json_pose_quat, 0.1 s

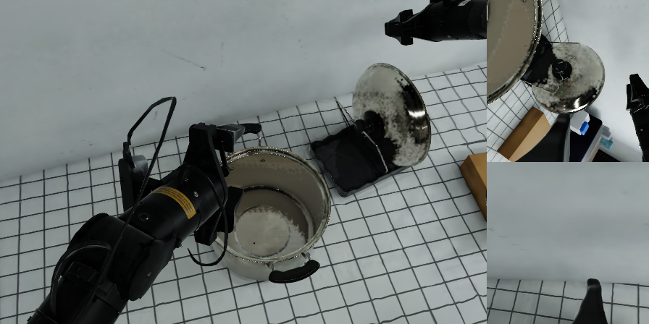R 552 -429 279, 75 12 -66, 7 -99 -10, 59. L 326 -43 347, 60 -63 -49, 50 -18 85, 80. Camera 23 37 834, 52 -16 -84, -30 -95 0
{"right": {"position": [0.552, -0.429, 0.279], "rotation": [0.061, -0.910, -0.008, -0.410], "gripper": 0.059}, "left": {"position": [0.326, -0.043, 0.347], "rotation": [0.489, 0.756, 0.415, 0.128], "gripper": 0.080}}

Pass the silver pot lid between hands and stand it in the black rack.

{"right": {"position": [0.548, -0.429, 0.282], "rotation": [0.059, -0.912, -0.006, -0.407], "gripper": 0.060}, "left": {"position": [0.326, -0.043, 0.346]}}
